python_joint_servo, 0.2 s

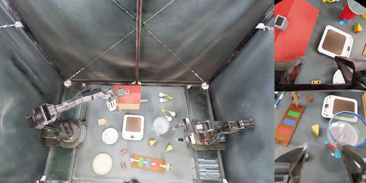R joints 5 -66 64 4 39 -7, -26 -248 209, -10 78 -62, 99 15 3, 51. L joints 34 -9 21 -19 56 20, 157 121 196, -4 -46 -89, -93 -30 20, 69. Camera -226 7 1233, 43 -1 -90, 2 -100 2
right.servo_j([0.090, -1.147, 1.111, 0.073, 0.678, -0.119])
right.gripper.move(0.051)
left.servo_j([0.587, -0.156, 0.370, -0.333, 0.985, 0.342])
left.gripper.move(0.069)

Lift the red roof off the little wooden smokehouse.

right.servo_j([0.124, -1.159, 1.140, 0.139, 0.749, -0.232])
right.gripper.move(0.050)
left.servo_j([0.686, -0.108, 0.271, -0.382, 1.016, 0.540])
